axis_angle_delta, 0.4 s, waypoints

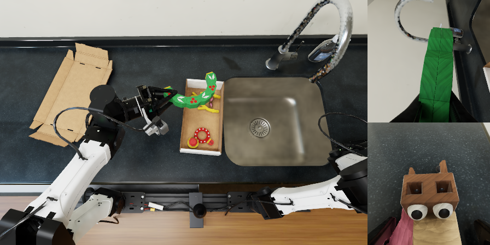R 166 -694 21, 9 -85 -51, -100 -10 -1, 73. L 316 37 256, 38 -92 -10, -15 4 -99, 23. Camera 90 1 780, 26 1 -96, 0 -100 -1

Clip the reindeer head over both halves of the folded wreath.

right position: -0.4 0.0 0.2; rotation: -0.44 0.12 0.89 0.6; gripper: 5.1
left position: 0.0 0.0 0.0; rotation: 0.74 -0.67 -0.10 0.5; gripper: 1.6
